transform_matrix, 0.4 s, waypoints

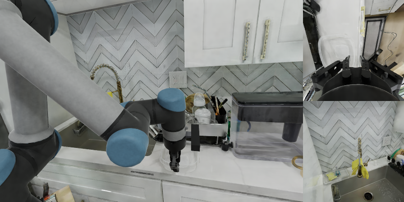R 493 -145 58, 18 15 -97, -75 -62 -23, 35. Camera 176 -480 464, 54 78 -32, 81 -59 -9
matrix: 0.641 -0.747 0.176 0.493 -0.768 -0.622 0.153 -0.145 -0.005 -0.233 -0.973 0.058; gripper: 0.035

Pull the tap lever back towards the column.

matrix: 0.819 -0.530 0.221 0.435 -0.564 -0.815 0.136 -0.044 0.108 -0.236 -0.966 0.187
